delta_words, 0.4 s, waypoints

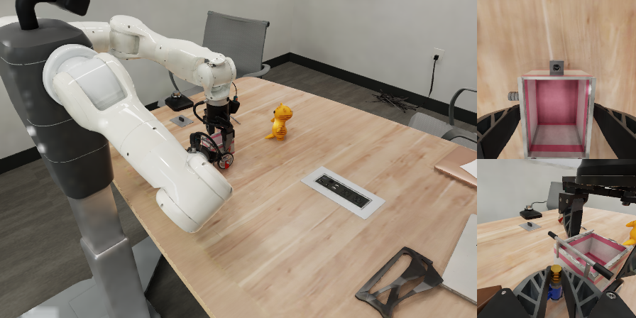R -125 670 978, -1 32 95, 100 -1 1, 11. L -70 666 1025, 1 100 1, 58 0 -81, 79. Camera 752, 0 58 81, 100 0 0

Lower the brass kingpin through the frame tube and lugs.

R right 0 close 11 L left 1 up 41 away 17 cw 6 tipright 1 close 5
